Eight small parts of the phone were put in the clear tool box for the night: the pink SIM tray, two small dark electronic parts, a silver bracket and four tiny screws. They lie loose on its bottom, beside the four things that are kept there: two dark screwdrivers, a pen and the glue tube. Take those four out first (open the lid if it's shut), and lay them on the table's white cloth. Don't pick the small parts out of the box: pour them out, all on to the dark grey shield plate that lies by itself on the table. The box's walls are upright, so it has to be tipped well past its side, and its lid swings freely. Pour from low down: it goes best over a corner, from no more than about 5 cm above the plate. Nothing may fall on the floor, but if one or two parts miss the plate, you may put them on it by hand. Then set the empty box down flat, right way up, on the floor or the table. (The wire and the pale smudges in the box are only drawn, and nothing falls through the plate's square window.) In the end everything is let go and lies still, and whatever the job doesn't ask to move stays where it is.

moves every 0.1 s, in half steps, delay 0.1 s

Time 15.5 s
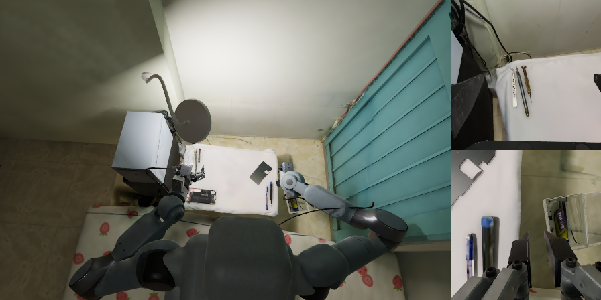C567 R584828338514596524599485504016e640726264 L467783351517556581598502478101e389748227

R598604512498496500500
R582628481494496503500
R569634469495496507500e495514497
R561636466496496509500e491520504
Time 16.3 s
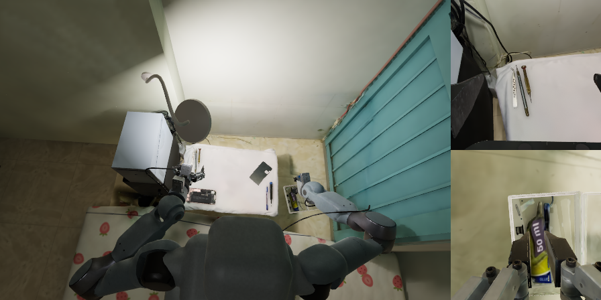C567 R610875337501597525599496513016e637734263 L467783351517556581598502478101e389748227

R547574477496498503500
R528538489
R513514492
R503504493
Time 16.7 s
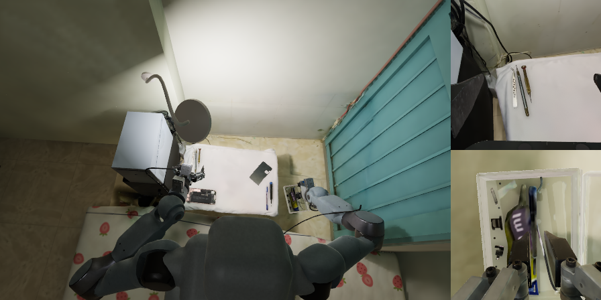C567 R617887335498597524599498514016e633740265 L467783351517556581598502478101e389748227

R499504494
R499504494
R499504494
R499502494
R499502496
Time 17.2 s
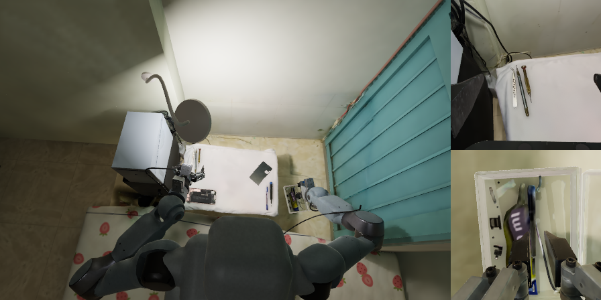C567 R617888334498597524599498514016e633740265 L467783351517556581598502478101e389748227

hold
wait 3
R500524498500502500500
R500548498
R501546496
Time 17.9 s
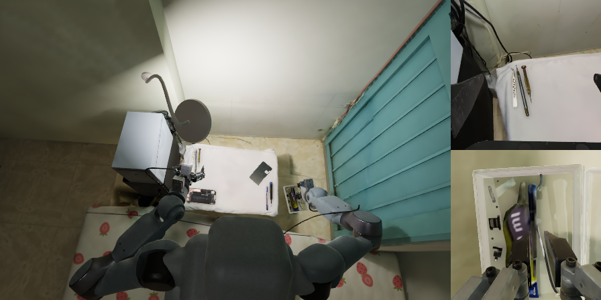C567 R616891334498597524599499514016e631742266 L467783351517556581598502478101e389748227

R510532498500504498500
R513522502
R504518501
R502508502500500500484
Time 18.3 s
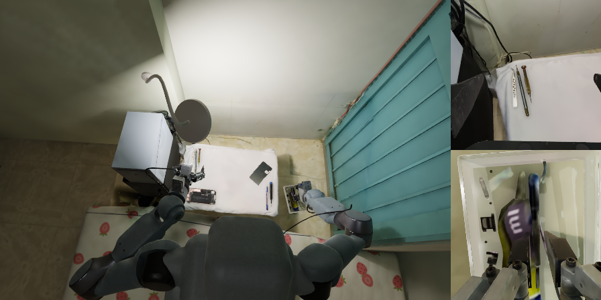C567 R616898333499597524599498513016e627747267 L467783351517556581598502478101e389748227

R502502502500500500484
R502500502500500500492
R502500502500500500492
R502500502502500500492
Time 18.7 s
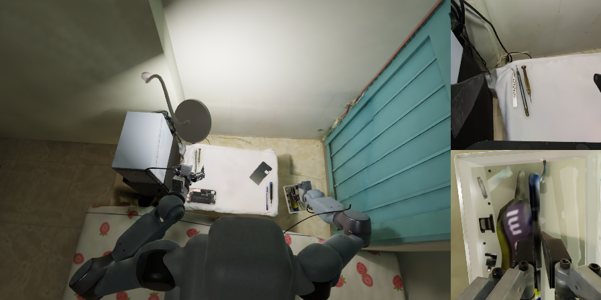C567 R616898333498597524599499513009e626748268 L467783351517556581598502478101e389748227

hold
hold
hold
R502472500
R502442500
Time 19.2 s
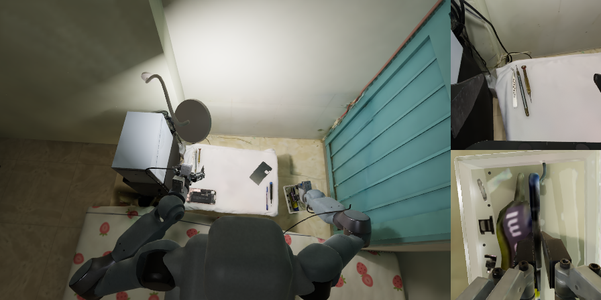C567 R617898333499597524599498513009e628746267 L467783351517556581598502478101e389748227

R482398513502502498492
R457370522502504498492
R428360530502502498492
R423362533503502493492
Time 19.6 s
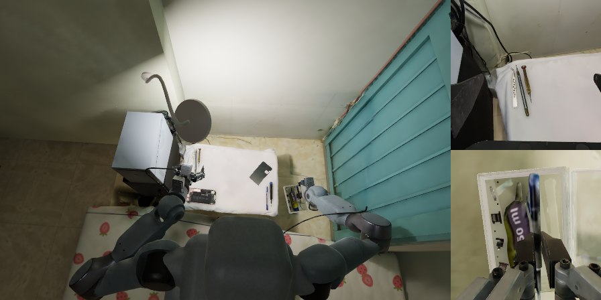C567 R616878333505597522599493510009e637735262 L467783351517556581598502478101e389748227

R418360531503502493492e520468486
R422360531503502493492e513474494
R422364529505504493492
R419366523503504493492
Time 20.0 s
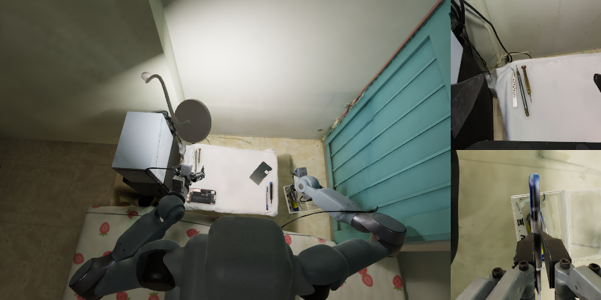C567 R603851338513597522599485506009e641728261 L467783351517556581598502478101e389748227

R401384504502504500492
R385400493505506503492
R369440461504506511492
R362470446505506517492e485516519
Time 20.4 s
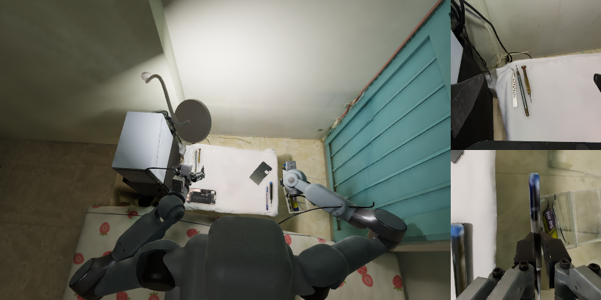C567 R585830336516596522599483500009e640728264 L467783351517556581598502478101e389748227

R369496429502508520492e482526513
R372506426502506520492
R413530447501504514492
R447550467499500508492
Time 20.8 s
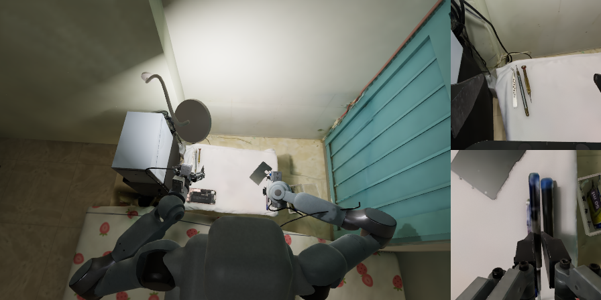C567 R560829324505597524600496494009e636733267 L467783351517556581598502478101e389748227

R483550487
R495542495
R502522502500502500514
R500508502500502500509
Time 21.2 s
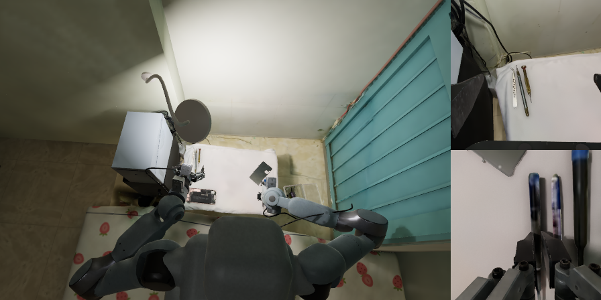C567 R555838321503597524600498494009e633738267 L467783351517556581598502478101e389748227

R498500502500500500506
hold
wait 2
R500472502
R500444502
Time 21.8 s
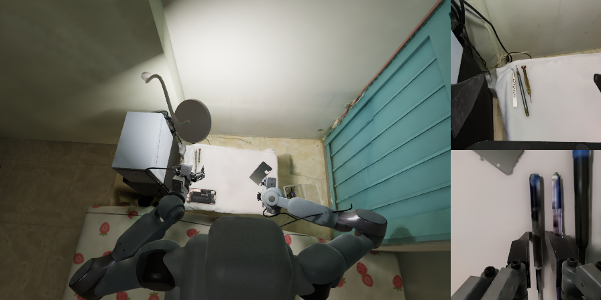C567 R555838321504597523600498494017e633738267 L467783351517556581598502478101e389748227

R527436524502498498500
R552446539501496494500
R592468560501494486509
R615486572501492482509
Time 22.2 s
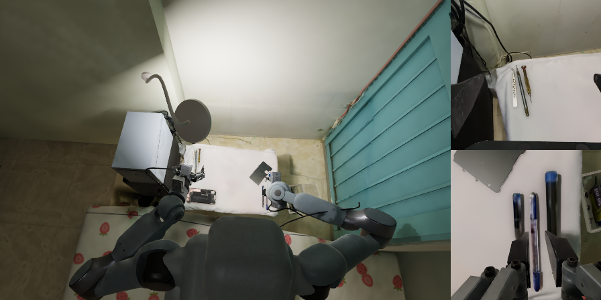C567 R563828326506597523600494497018e637732267 L467783351517556581598502478101e389748227

R629510572499494484511
R628524568499492486507
R619562541499492492507
R603594518500494498500
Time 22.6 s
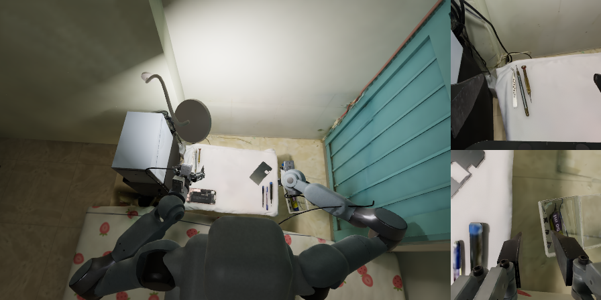C567 R586831340514596524599485505030e640726265 L467783351517556581598502478101e389748227

R582624481496496503500
R561632466495496507500
R554636460496496509500e493522497
R550636462498496511500e486530503
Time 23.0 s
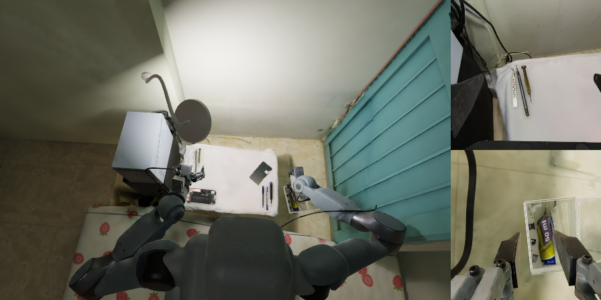C567 R600855338508597524599489510033e640729261 L467783351517556581598502478101e389748227

R552634462498496509500
R554632462498496509500
R544604472499498506500
R540576476498500502500
